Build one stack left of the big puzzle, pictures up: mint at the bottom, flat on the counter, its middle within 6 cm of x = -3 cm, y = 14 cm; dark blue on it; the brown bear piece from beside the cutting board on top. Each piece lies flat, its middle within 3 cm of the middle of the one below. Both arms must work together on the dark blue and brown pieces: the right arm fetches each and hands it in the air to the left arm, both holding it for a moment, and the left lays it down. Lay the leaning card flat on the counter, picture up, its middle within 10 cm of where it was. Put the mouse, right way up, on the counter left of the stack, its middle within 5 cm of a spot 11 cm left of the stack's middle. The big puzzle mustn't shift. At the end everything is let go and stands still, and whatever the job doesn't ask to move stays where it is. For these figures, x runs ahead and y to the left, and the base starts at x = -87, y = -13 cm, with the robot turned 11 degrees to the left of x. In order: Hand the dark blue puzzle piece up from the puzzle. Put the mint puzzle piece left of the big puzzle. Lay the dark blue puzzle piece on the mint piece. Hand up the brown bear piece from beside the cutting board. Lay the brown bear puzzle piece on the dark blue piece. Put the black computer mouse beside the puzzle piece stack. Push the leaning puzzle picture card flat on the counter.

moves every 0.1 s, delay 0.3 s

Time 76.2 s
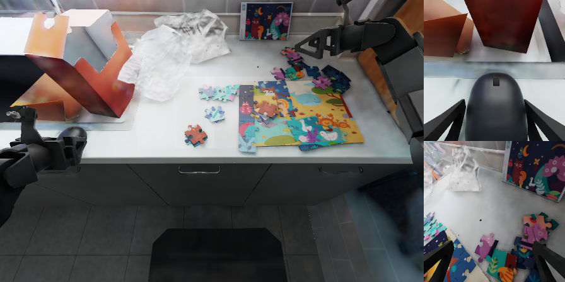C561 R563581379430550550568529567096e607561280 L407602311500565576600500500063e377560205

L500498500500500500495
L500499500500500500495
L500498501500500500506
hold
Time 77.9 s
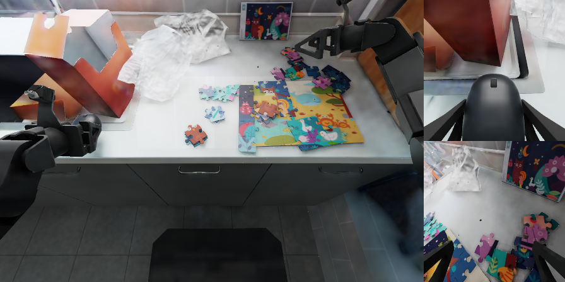C561 R563581379430550550568529567096e607561280 L422593315500566576600502498062e381568216

L530498503501503498500
L532498504
L543498507501503497500
L531499504500503497500
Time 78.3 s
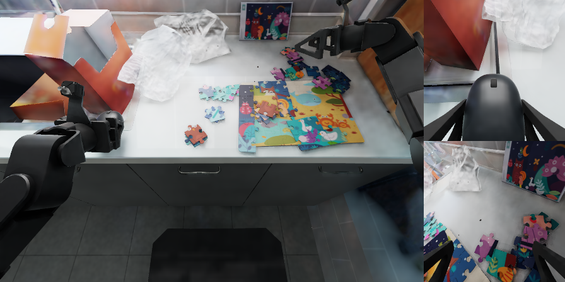C561 R563581379430550550568529567096e607561280 L436593318501565576600503496062e389578225

L525501504e521516511
L527502505500501501500e525519513
L537505506500503497500
L521505503
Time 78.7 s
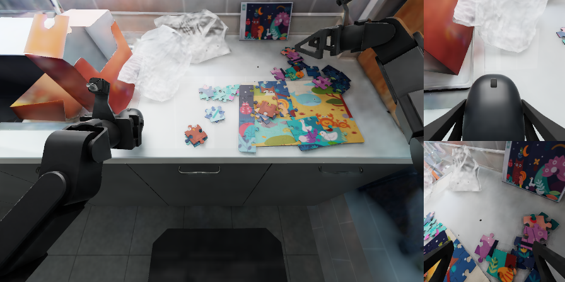C561 R563581379430550550568529567096e607561280 L446592319503565576600503494062e395584231

L511509502
L510511503
L513513502
L511509502
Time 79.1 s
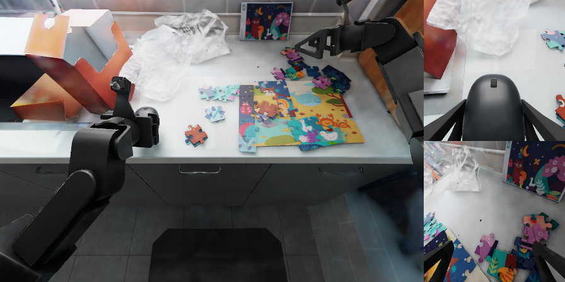C561 R563581379430550550568529567096e607561280 L455593321506564577600500492062e402589234

L505509501
L502509501
L501511499
L502512498
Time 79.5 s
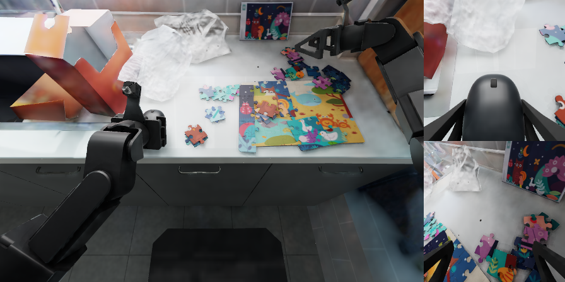C561 R563581379430550550568529567096e607561280 L459597322506563577600500492062e405591235

L503512497
L503513496
L503513494497501500500
L503512494497501499500
